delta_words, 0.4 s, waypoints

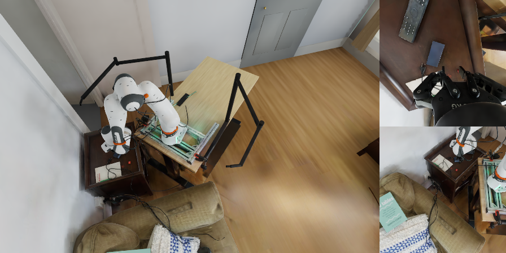R -525 1408 690, 1 100 0, 100 -1 -7, 46. Camera 1640, 0 83 56, 100 0 0

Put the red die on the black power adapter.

R right 41 down 19 near 41 ccw 21 close 12
